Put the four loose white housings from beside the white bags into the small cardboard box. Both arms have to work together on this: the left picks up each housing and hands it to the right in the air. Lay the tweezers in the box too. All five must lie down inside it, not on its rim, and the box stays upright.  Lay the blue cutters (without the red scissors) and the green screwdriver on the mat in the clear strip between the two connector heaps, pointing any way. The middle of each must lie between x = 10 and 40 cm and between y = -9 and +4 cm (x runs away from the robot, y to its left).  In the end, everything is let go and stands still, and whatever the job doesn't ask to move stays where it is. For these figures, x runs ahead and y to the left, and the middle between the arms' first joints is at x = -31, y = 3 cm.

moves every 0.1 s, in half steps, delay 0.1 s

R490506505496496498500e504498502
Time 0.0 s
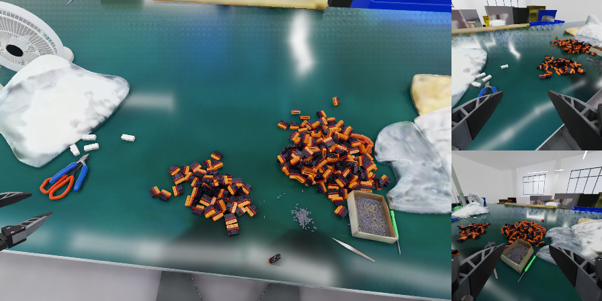C556 R635633276463525589592501538080e600604167 L388634302550556566580498440080e397617196

R463524516486486495500e513496511
R430546530475474489500e525492523
R402562538465462484500e536488534
R388574533459456476500e543484544
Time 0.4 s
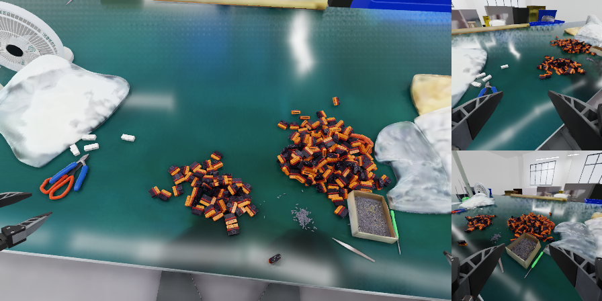C556 R623642280452543577586503552080e604603171 L388634302550556566580498440080e397617196

R385578523456452469500e545482549
R394576510458452464500e545482553
R410566501464454462500e541482556
R430558496470460462500e537484554
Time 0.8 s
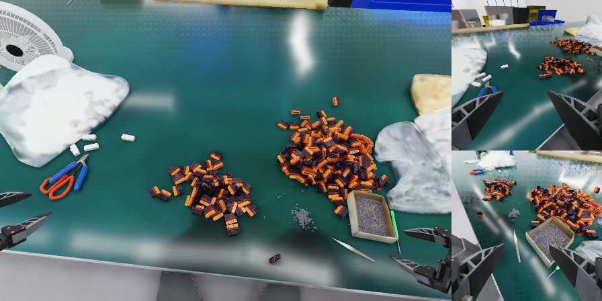C556 R603658282449575543566503575080e611600180 L388634302550556566580498440080e397617196

R446544497478466465500e529486548
R462530498486474471500e522490539
R476516499491484482500e513492525
R488506499496492494500e507496512
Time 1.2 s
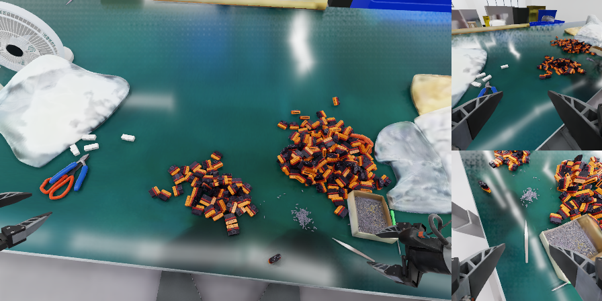C556 R596665281460588525552500585080e616598187 L388634302550556566580498440080e397617196

R496502498
hold
hold
hold
R498504500500500500460 L500500500500500500460
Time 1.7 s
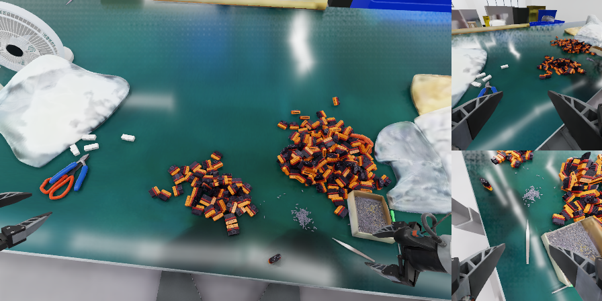C556 R595665281460588524551500586080e617598188 L388634302550556566580498440080e397617196

R498508502500500500460 L500500500500500500460
R498508502500500500460 L500500500500500500466
R498508502500500500478e496526500 L500500500500500500485e495480490
R500506502500500500491e496530498 L500500500500500500495e495474490
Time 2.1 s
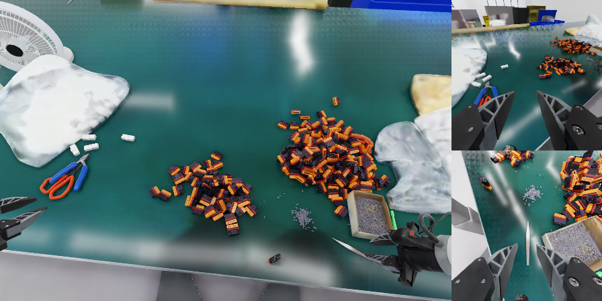C556 R595668280460589522550502586026e617599188 L388633302550555566580498440033e397617195

R501498512 L498504498
R502502508
R502506504
R500506504
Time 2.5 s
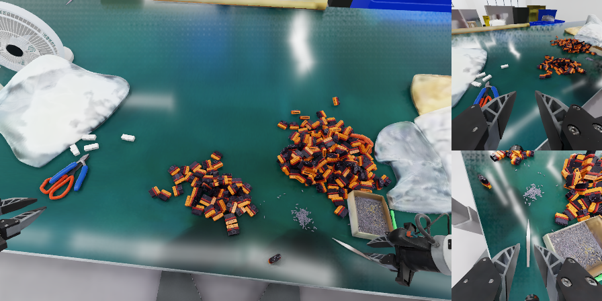C556 R595669281460588524551500586025e616602189 L388634302550556566580498440033e396614194

R498506504 Le496480492
R498506504e498512500 Le496478492
R500506504e498514500
R500504506
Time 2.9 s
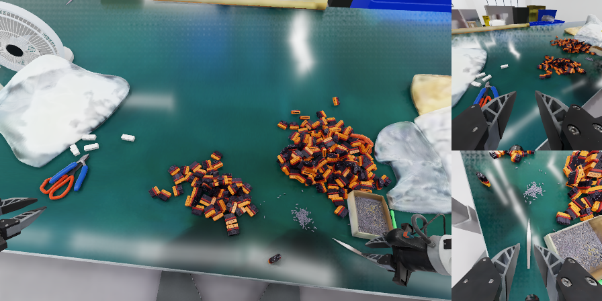C556 R594670282460588523551501586025e616602189 L388634302550556566580498440033e396612194

R500506504
R500506502
R500506504
R500506504
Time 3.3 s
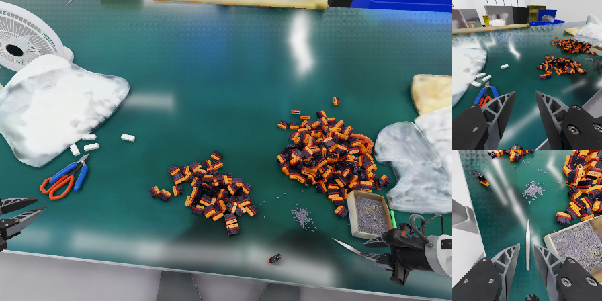C556 R594672282460588524551500586025e616603189 L388634302550556566580498440033e396612193

R498506504
R498506504 Le498486496
R498506504502502500500 Le498486494
R498506504
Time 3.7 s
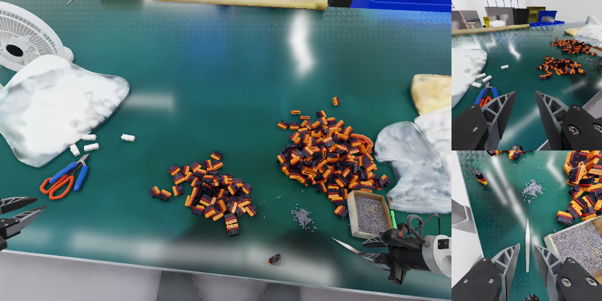C556 R594673283460588524551500586025e617603190 L388634302550556566580498440033e396611193

R496506502
R496506502
R496506502
R496506502
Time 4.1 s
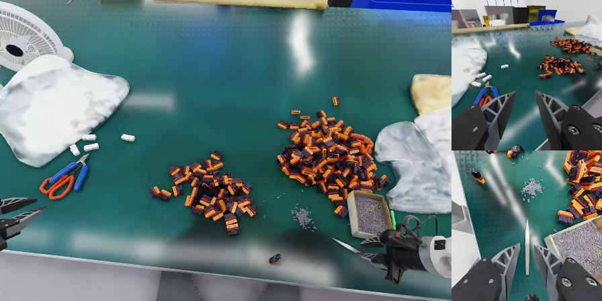C556 R593675283460588524552500586025e617603190 L388634302550556566580498440033e396610193

R496506504
R496506504
R498506504
R498506504
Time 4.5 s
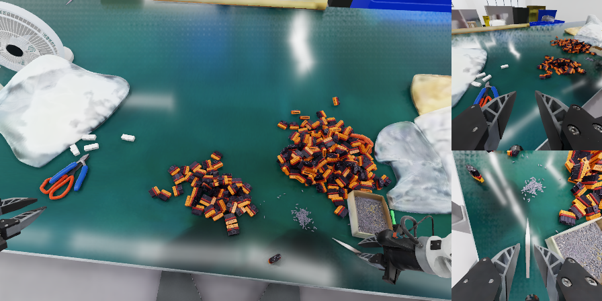C556 R593676283460588524552500586025e617603191 L388634302550556566580498440033e396610193

R496506504
R496506504
R496506504
R498506504
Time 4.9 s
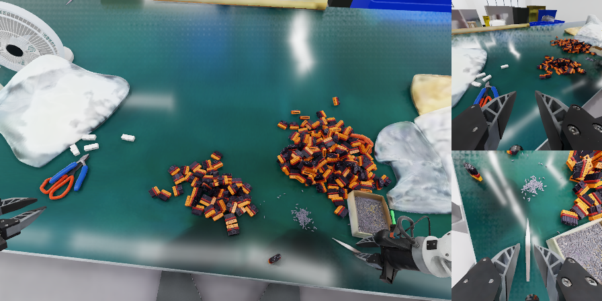C556 R592678284460588524552500586025e617603191 L388634302550556566580498440033e396610193

R498506504
R498506504
R496504504
R496506504
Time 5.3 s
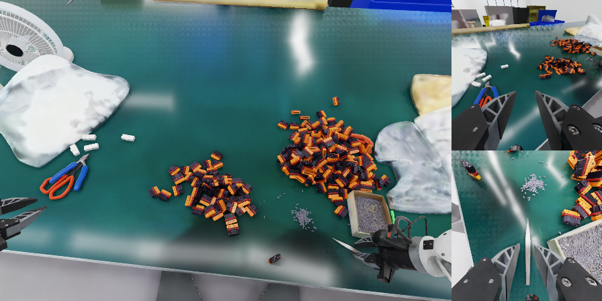C556 R591679284460588524552500586025e618603192 L388634302550556566580498440033e396610193

R498504502
R500502502
R500504502
R500506502
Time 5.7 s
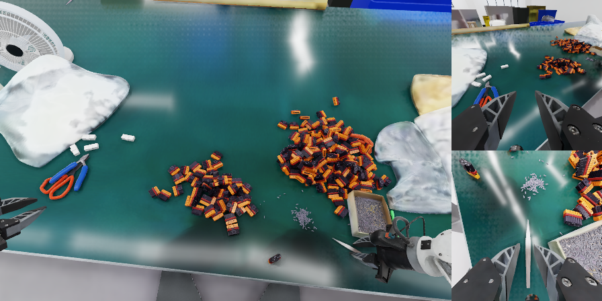C556 R591680284460588524552500586025e618602193 L388634302550556566580498440033e396610193

R500504502
R500504502
R500504502
R500504502
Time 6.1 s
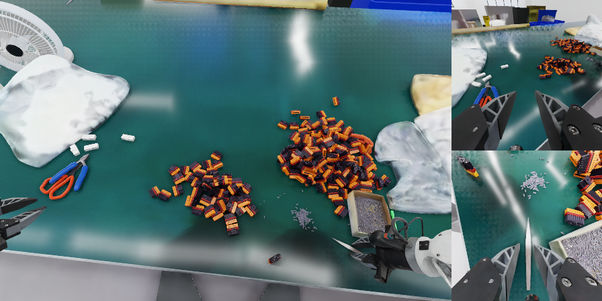C556 R591682284460588524552500586025e618602193 L388634302550556566580498440033e396610193

R500504502
R500500500
R500500500
hold
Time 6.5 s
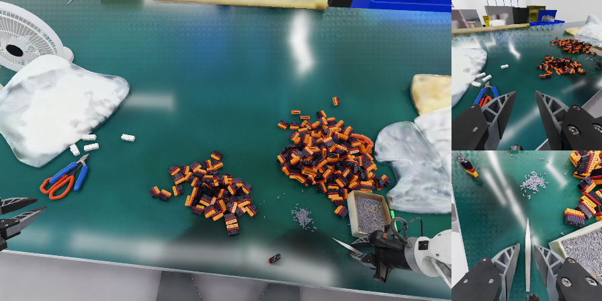C556 R591682284460588525552499586025e618602193 L388634302550556566580498440033e396610193

hold
R500500500500500500475
R500500500500500500475
R500500500500500500489
R500500500500500500493
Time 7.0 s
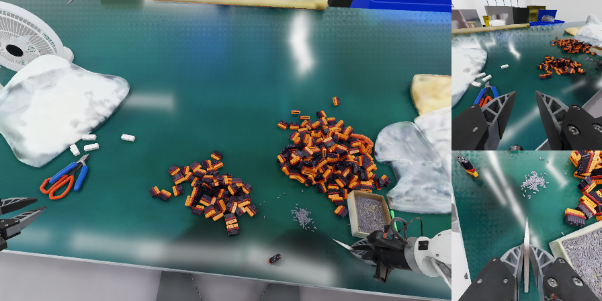C556 R591682284460588525552499586008e618602193 L388634302550556566580498440033e396610193

R500500500500500500493
R500500500500500500493
R500482500
R500464500
R507446510502504500493
R511436515502508500493
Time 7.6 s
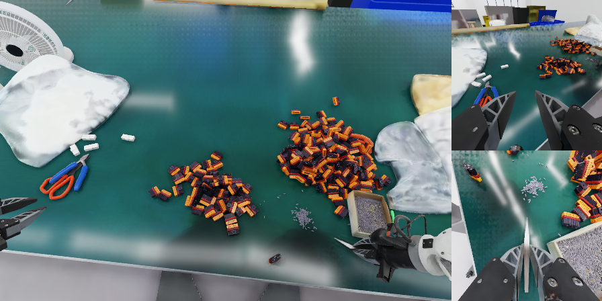C556 R591675284460589524552500585008e618603192 L388634302550556566580498440033e396610193

R518444527502512500493
R522458535502516502493
R515478523500510500493
R505490510
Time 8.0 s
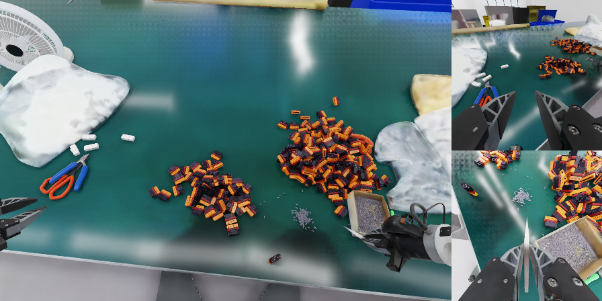C556 R595667289463588528560500580008e618603193 L388634302550556566580498440033e396610193

hold
hold
hold
L496504508500498498500e500504504
L488518529502490496500e499518512
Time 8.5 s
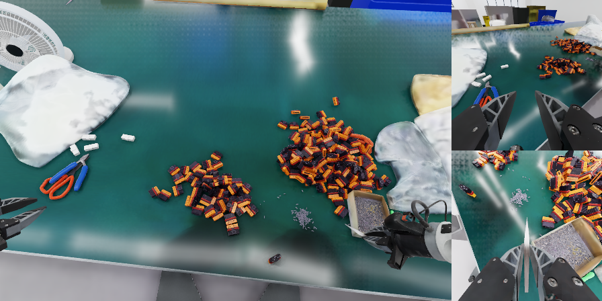C556 R595667290463588528560500580008e618602194 L388634303550556566580498441033e396611194

L479540555504478492500e499534524
L475558580501470488500e498548538
L474574596499468486500e495556554
L476584606495466488500e496556566
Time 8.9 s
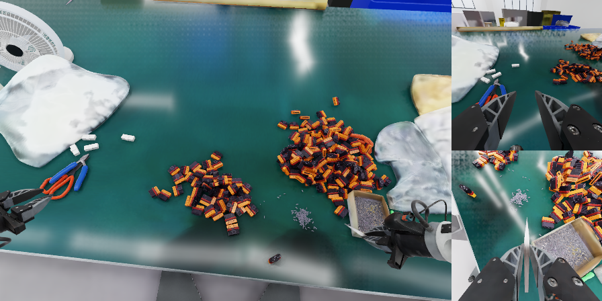C556 R595667290463588528560500580008e618602194 L381645318539552576591493458033e395618201

L480592607492466492500e498552574
L486588605488470499500e499546578
L490582595486474503500e499536578
L493566583486478507500e500526572
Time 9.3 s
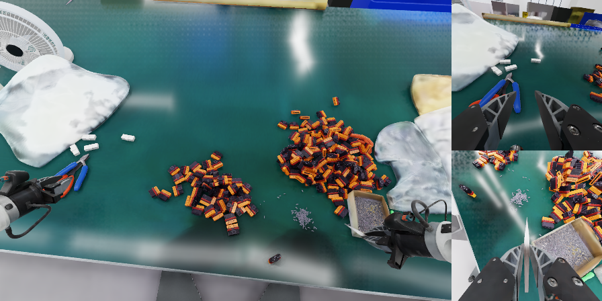C556 R595667290463588528560500580008e618602194 L376664338520559578598490482033e395627215

L494554564486482509500e502518562
L495536548491486511500e501510548
L498520528494492506500e500504528
L503506512e501502512
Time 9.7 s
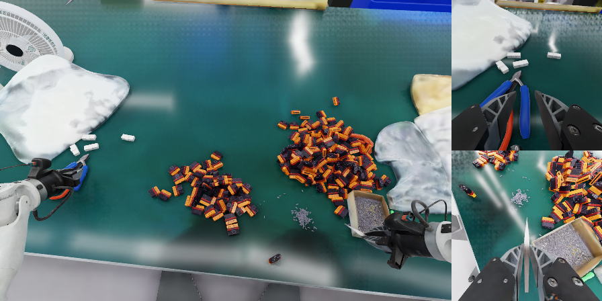C556 R595667290463588528560500580008e618602194 L375672348508565575600496493033e395630224

hold
hold
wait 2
R502500508502504502493e500500502
R508496528504514504493e505496510
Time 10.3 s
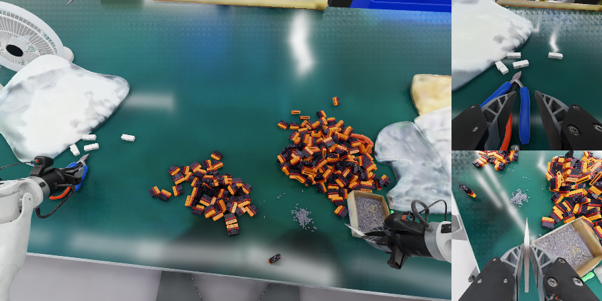C556 R595666290462588529560499580008e619602194 L375672348508565575600496494033e395630226

R519496547504526504493e509494519
R530496560502536504493e512490529
R540498562500540502493e512488535
R545500555498540498493e512486535
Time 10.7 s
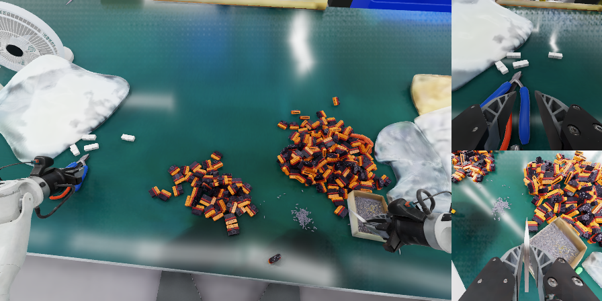C556 R601666301469586540578500562008e620601198 L375672348508565575600495494033e395630226

R547502543496536496493e510486531
R540504530494528496493e508488528
R527504516496516496493e505492518
R510500507e502496508
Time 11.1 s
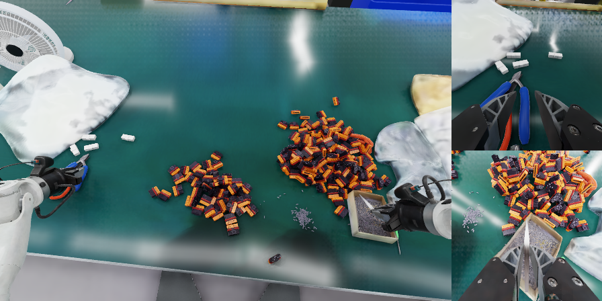C556 R608666308479588542589500545008e622599203 L375672348508565575600495494033e395630226

hold
hold
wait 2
R502510500 L500508502
R504520500 L500514504
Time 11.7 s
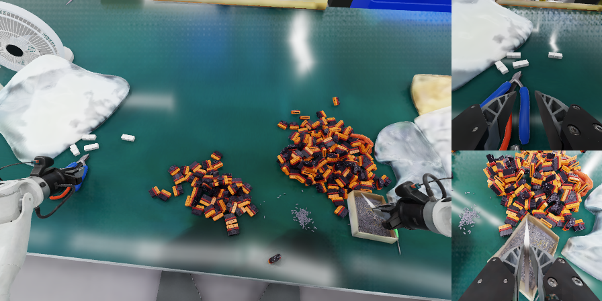C556 R609667308480588542590499545008e622598204 L375673349508566575600495494033e395630226

R506526500 L500516506
R506524500498502502493 L498514506
R504524500 L498514506
R504524500 L498514506
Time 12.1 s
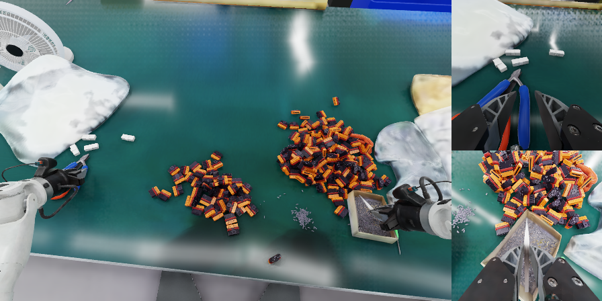C556 R610671308479588542590501544008e622598205 L375676349508566575600495493033e395631227

R502524498 L498514506
R502524498 L498514506
R500524500 L498516506
R500524500 L498516508
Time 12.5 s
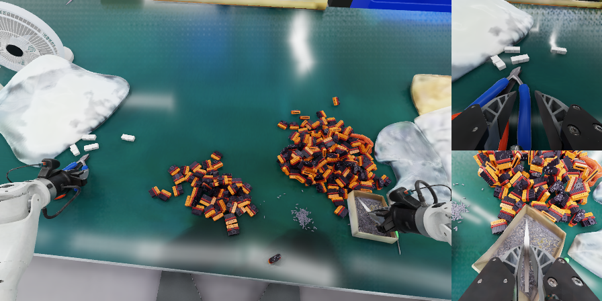C556 R610676308479588542590501544008e622597206 L375679350508566575600495493033e396631228

R500518500 L498510506
R502514498 L498506504
R502506500500500500514 L498502502500500502468
R500504500500500500513 L500502502500500500468
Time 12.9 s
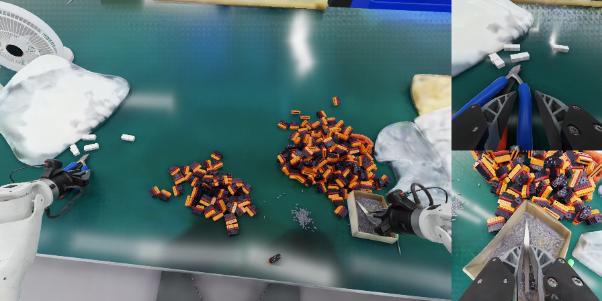C556 R610679308479588542590501544010e623597207 L375681351508566575600495494019e396632229

R500502500500500500510 L500498502500500500481
L500498502500500500482
L500498500500500500482
hold
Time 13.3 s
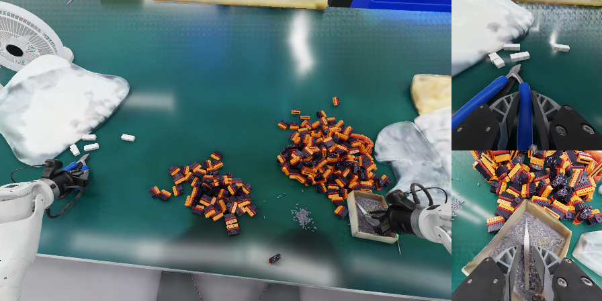C556 R610679308479588542590501544020e623597207 L375681351508566575600495494019e396631229

R500482498 L500480500
R500464500 L502462502
R502444502504494498500 L531440508502510500490
R504434500506488494500 L561430512502518498490e478466499
R508430498507478490500 L581426515502524498490e474460506
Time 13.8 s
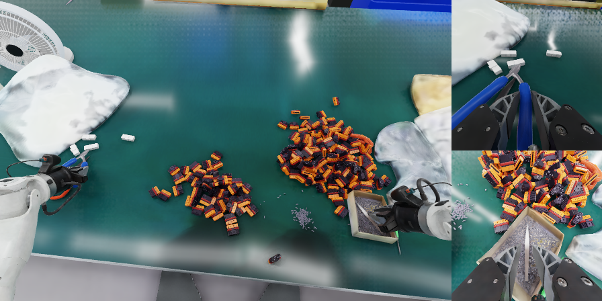C556 R610669308479589541588498548020e622597205 L381671352514566574599493488019e394628230

R510430495509470487500 L587430513500528498490
R512434493507470486500 L593432513498528496490
R512436493507470486500 L589428517500528498490
R510434495507468486500 L591426519500528498490
